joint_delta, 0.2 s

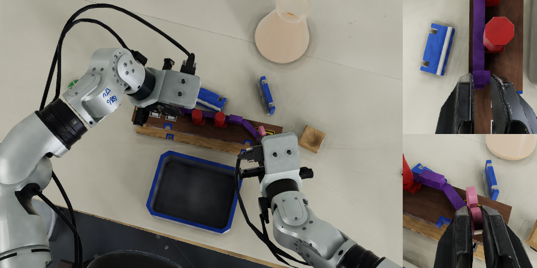R joints -65 -79 80 -32 92 4 -34, 323 -101 105, 81 32 -50, 37 -93 0, 9. L joints -84 44 -66 25 -28 28 -65, 349 50 92, 0 -50 -87, -100 1 -1, 12. Camera 102 -44 918, 25 6 -97, 22 -98 0

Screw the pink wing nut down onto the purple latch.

R502500499499496499500498 L501495496509501493490488
